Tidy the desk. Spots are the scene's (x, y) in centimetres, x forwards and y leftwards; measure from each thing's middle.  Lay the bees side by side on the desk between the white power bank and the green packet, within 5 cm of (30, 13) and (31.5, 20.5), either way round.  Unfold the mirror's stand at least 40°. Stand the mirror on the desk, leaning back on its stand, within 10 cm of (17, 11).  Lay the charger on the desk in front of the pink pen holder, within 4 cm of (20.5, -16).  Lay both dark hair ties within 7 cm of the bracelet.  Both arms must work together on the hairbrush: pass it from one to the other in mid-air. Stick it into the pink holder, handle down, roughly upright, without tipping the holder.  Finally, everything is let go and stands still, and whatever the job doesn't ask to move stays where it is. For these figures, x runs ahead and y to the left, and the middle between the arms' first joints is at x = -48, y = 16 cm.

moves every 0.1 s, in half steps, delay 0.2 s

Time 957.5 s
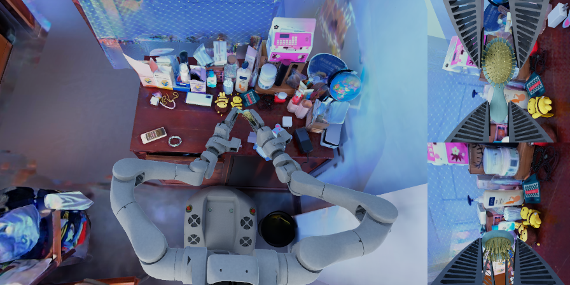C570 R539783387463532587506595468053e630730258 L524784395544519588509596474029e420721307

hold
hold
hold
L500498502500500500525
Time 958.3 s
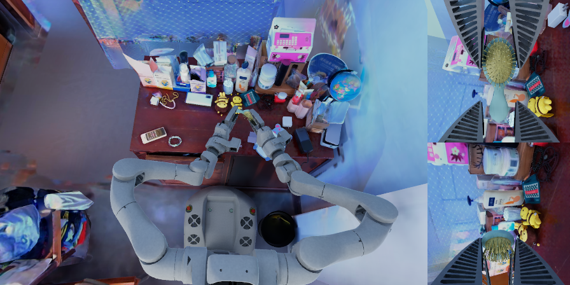C570 R539783387463532587506595468053e630730258 L524784395544519588509596474052e419721307

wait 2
L487494477
L474488451
R520498505497498488500 L461492436487502487500
R540494508495494476500 L459496434473504471500
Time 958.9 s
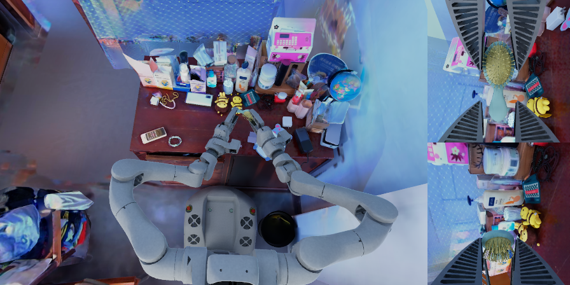C570 R539783387463532587506595468053e631729258 L523784391545519587510596474052e417721305

R571482519494490462500e514480467 L461504444462506460500
R591478526492488452500e512478467 L466506454458506456500e408488418
R607490521488488449500 L466506460458506456500e420492416
R607482523489486446500 L466514454458506456500
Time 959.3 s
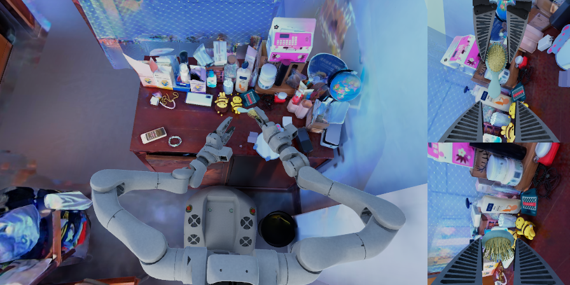C570 R548781389465543583527590465053e632726255 L517783378554526580528584454053e402718295

R608470531491484446500 L468512455458506456500
R605472529491484444500 L468510459458504456500
R603472529491486444500 L468508461458504456500
R599474527489484444500 L468510459458506456500
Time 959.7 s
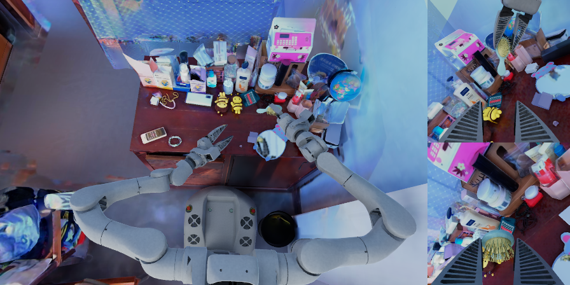C570 R571780393478562575562568462053e633720255 L513786368568529567547554430053e389716280

R599474527489484444500 L470510461462506460500
R599474527489484444500 L472510463464506462500
R599474529489484444500 L481510473473504471500
R602476533489484444500e475482555 L483508485483502483500
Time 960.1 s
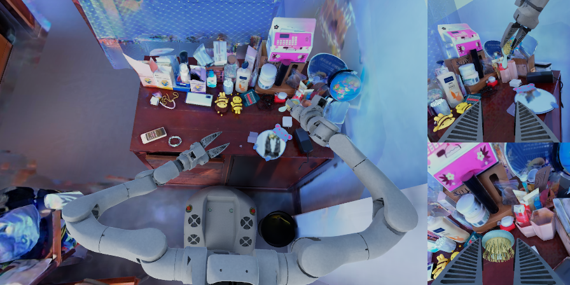C570 R592777398497573568587535466053e631715263 L508788359580525555553515417053e385716272

R588490550492488460500e471492559 L492506492492500492500
R575518559491492474500 L494504498
R550520550495496488500
R528516539
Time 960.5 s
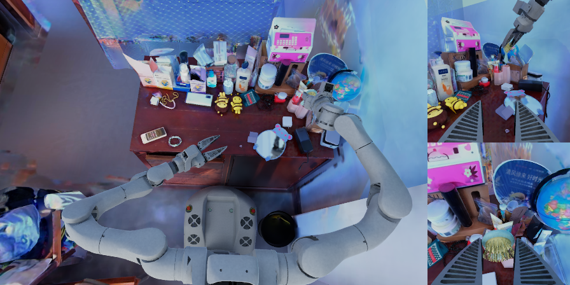C570 R613772407516574565596503474053e626711274 L506789356583521551553500415053e385718271

R513516517
R504512502
R502508496
R504508496
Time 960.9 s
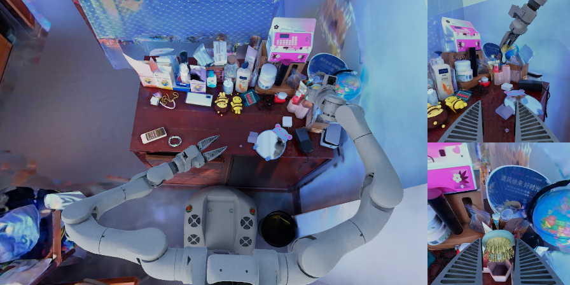C570 R618773414517574565597500475053e622711280 L506789356583521552553500415053e385717271

R504508496
R502506498
R502506498
R504506498
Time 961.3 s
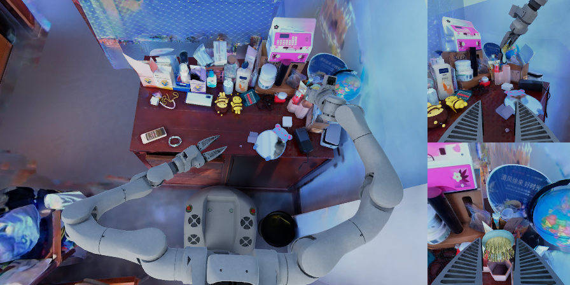C570 R618774414517575564597500475053e622711280 L505789356583521552553500415053e385718271

R504506498
R502506498
R502506498
R502504498
R502504498
R502504498
R502504498
R502526498
R502546498
R500560500
R502564500
R502564500
R500562500
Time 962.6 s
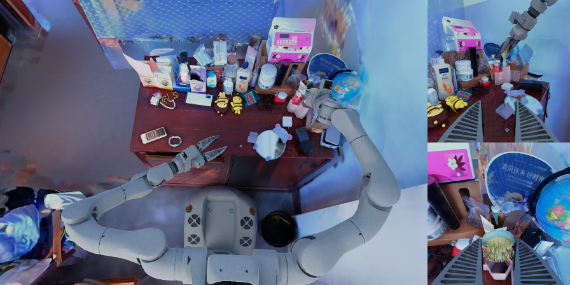C570 R618783414517575564597499475053e622714279 L505789356583521552553500415053e385718271

R500548500
R500536500
R500526502e494522502
R500522502e494520502
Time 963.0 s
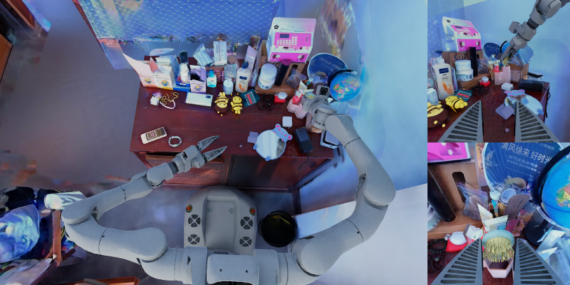C570 R618793414517575564597499475053e622718279 L505789356583521552553500415053e385718271

R502520496498502500514
R504508498498502500510
R502500502500500500505
hold
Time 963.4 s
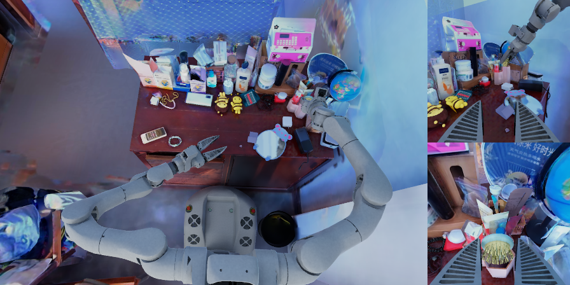C570 R618797414517575564597499475060e622721279 L505789356583521552553500415053e385718271

hold
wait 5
R498474490
R495446482
R479426473496498500495
